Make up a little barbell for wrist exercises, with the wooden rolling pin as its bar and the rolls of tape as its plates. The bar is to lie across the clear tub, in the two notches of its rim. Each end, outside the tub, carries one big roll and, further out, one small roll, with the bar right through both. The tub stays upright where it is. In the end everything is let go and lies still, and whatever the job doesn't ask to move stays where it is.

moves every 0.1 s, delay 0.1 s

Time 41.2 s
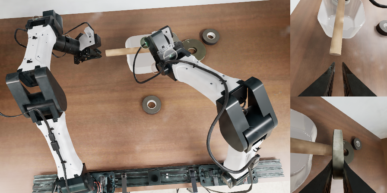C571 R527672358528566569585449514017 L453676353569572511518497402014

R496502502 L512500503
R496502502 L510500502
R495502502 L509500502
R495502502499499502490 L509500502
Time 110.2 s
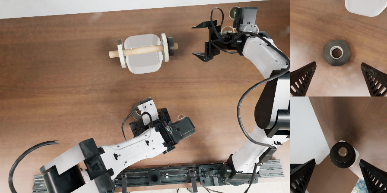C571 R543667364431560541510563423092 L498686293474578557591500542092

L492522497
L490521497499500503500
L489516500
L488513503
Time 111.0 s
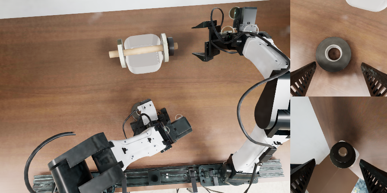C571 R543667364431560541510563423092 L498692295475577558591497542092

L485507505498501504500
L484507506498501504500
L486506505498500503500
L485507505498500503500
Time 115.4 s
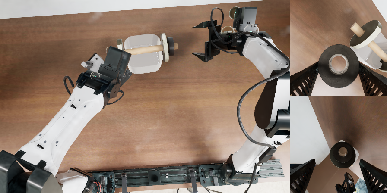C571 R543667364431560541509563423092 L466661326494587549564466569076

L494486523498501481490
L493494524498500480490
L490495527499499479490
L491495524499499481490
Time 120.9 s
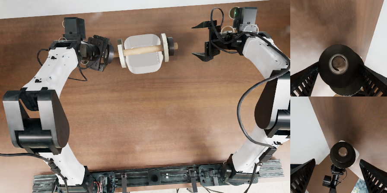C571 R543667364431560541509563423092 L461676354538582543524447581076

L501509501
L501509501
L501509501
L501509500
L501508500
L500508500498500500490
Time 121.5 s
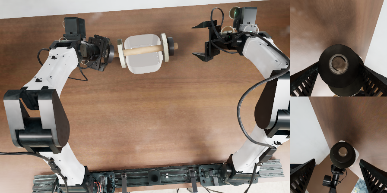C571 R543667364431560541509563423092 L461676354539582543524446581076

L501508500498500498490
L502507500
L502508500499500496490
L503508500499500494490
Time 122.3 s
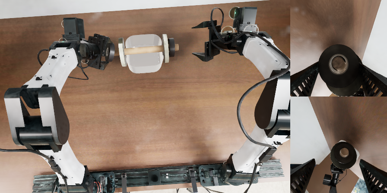C571 R543667364431560541509563423092 L462676356544577545520442579076

L502508493498500490490
L502509493497499490490
L502509493497499490490
L502508493497500490490
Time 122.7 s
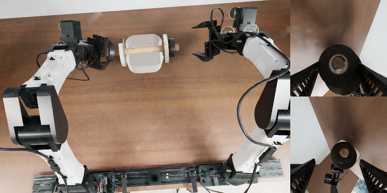C571 R543667364431560541509563423092 L462677357550573547515440578076

L502508493498500489490
L502508494498500487490
L502507493498499485490
L503506493498499484490
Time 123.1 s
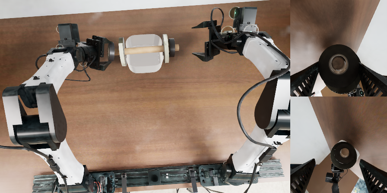C571 R543667364431560541509563423092 L463677357558566548509436577076

L502504492497499483490
L501502491497499482490
L499500490496499483490
L497498490496499485490
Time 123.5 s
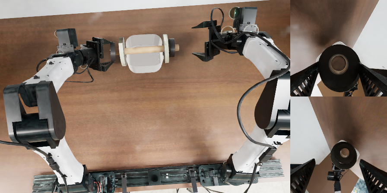C571 R543667364431560541509563423092 L465677357566557549500435576076

L496498491496499488490
L496497493497499491490
L496497494498499494490
L496497495498499495490
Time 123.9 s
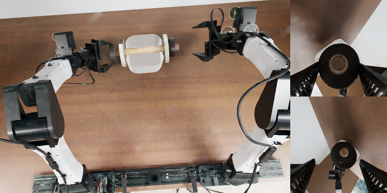C571 R543667364431560541509563423092 L465677356571551548494437577076

L496497495499499496490
L496497496499499497490
L496497497
L497497498
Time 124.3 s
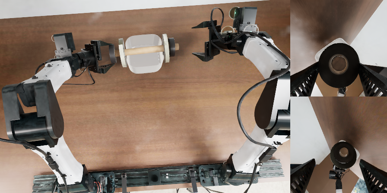C571 R543667364431560541509563423092 L465678355572550548492438578076

L498497499
L498497499
L498497500
L498497500
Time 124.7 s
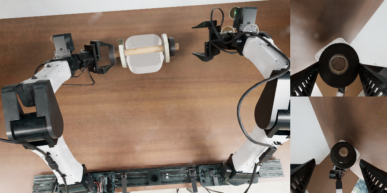C571 R543667364431560541509563423092 L464678354573549547491438578076

L498497500
L499497501
L499497501
L499497501
L499497501
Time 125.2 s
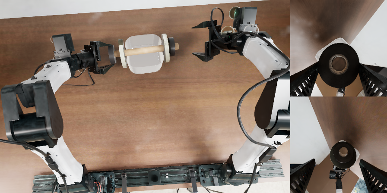C571 R543667364431560541509563423092 L464678354573550548491438578076

L499497502
L500497502
L500497502
L500497502
L500497501
L500497502
L500497502
L500497502
L500498502
L500498502
L500498501
L500498501
L501498501
L501497501
L503497501
L506497501
L509497502
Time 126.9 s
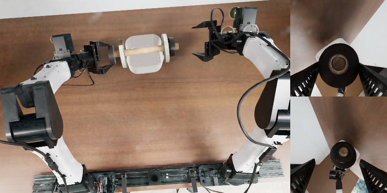C571 R543667364431560541509563423092 L464677354572550548491439578076

L512498502
L513500502
L517500501
L518500500
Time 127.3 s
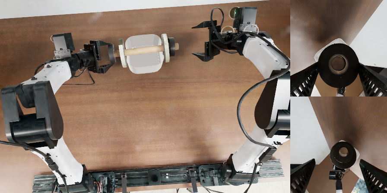C571 R543667364431560541509563423092 L465677355571551550490437577076

L517500498
L514500497
L512500497
L511501496
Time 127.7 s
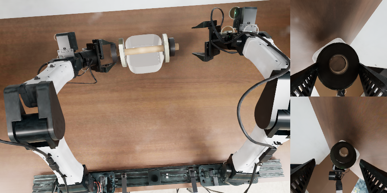C571 R543667364431560541509563423092 L466677356570551550490438578076

L511500496
L511501496
L511501496
L509501496
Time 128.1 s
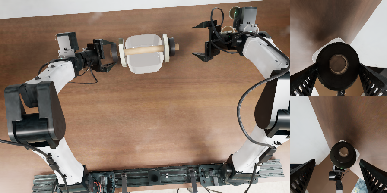C571 R543667364431560541509563423092 L468677356570551550490437577076

L506500496
L503500497
L502500497
L502500498
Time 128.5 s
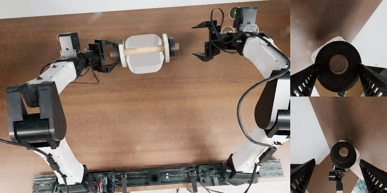C571 R543667364431560541509563423092 L468677356571550549490438578076

L502500498
L502500499500501499518
L501500499500501499518
L501500499500501499515
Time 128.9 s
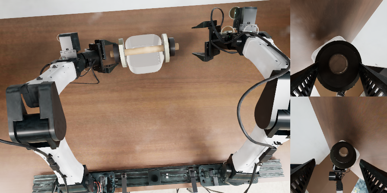C571 R543667364431560541509563423092 L470676355573549548490438578092

L498504501
L496506501
L496506502
L494506501
L493505500
L488504499
L484503497
L474499494
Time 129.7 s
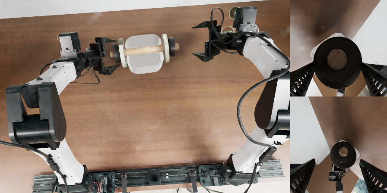C571 R543667364431560541509563423092 L470676355573549548491438578092

L465493494
L463485495503499501500
L467478499505500502500
L472475502507501502500
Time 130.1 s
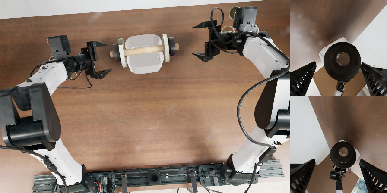C571 R543667364431560541509563423092 L460676350572551546488443582092

L478476505508502502500
L474474505507502502500
L470471503506501501500
L475475506507501502500
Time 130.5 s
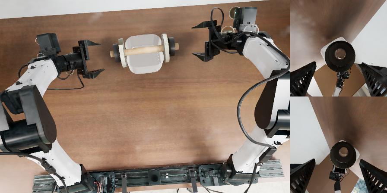C571 R543667364431560541509563423092 L453672349573551546489443582092

L484481506508501502500
L493487505506502502500
L494489504504501501500
L494489505504500501500
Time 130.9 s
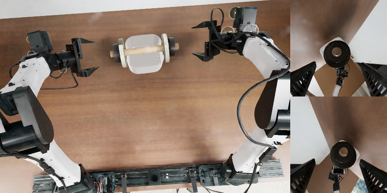C571 R543667364431560541509563423092 L451670349573551547490441580092

L494489505504500501500
L494491504503500501500
L495493503
L497496501
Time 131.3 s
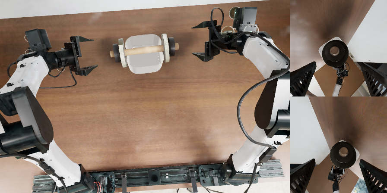C571 R543667364431560541509563423092 L449667351572550548490439578092

hold
hold
hold
hold
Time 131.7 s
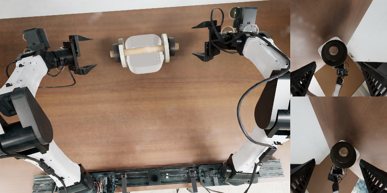C571 R543667364431560541509563423092 L449667351572550548491438578092

hold
hold
hold
hold
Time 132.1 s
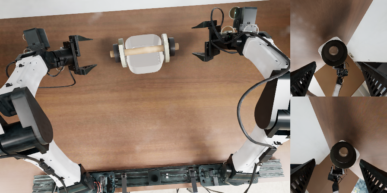C571 R543667364431560541509563423092 L449667351572550548491438578092

hold
hold
hold
hold
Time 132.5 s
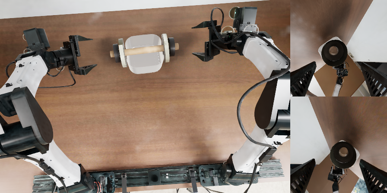C571 R543667364431560541509563423092 L449667351572550548491438578092

hold
hold
hold
hold
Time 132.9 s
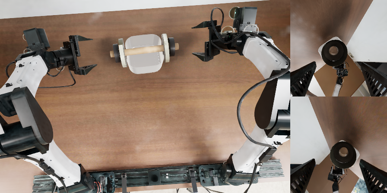C571 R543667364431560541509563423092 L449667351572550548491438578092

done
